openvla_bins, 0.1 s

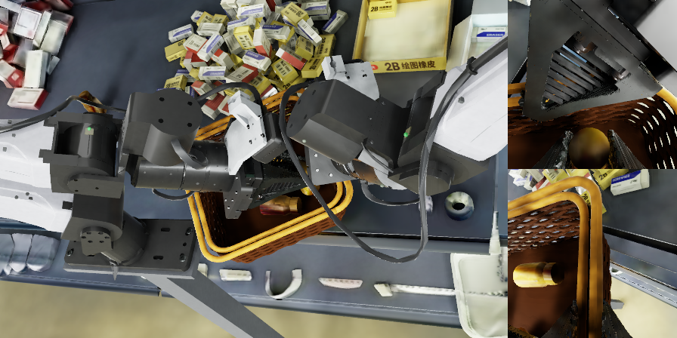R 85 -30 755, -26 -10 96, 96 -14 24, 13. L 55 4 741, 95 6 31, 13 83 -55, 24. Camera 699, -36 -47 -81

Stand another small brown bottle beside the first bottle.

128 128 128 128 128 128 0 120 118 129 126 126 124 0
